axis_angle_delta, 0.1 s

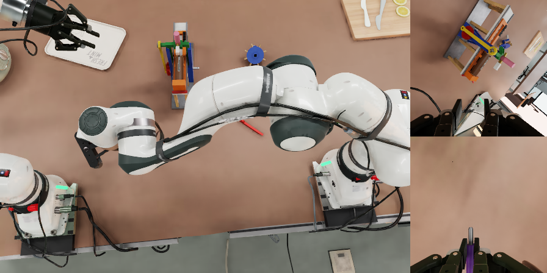R 131 240 104, 15 8 -99, 89 42 17, 13. L 386 263 348, -12 -79 -60, 53 -56 64, 34. Camera -210 -24 1088, 33 -2 -94, -9 -100 -1

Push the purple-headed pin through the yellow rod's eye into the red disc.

right position: 2.7 -0.6 2.1; rotation: -0.33 -0.54 0.77 14.9; gripper: 0.0
left position: -2.0 0.1 -1.4; rotation: -0.36 0.71 0.60 12.0; gripper: 3.4
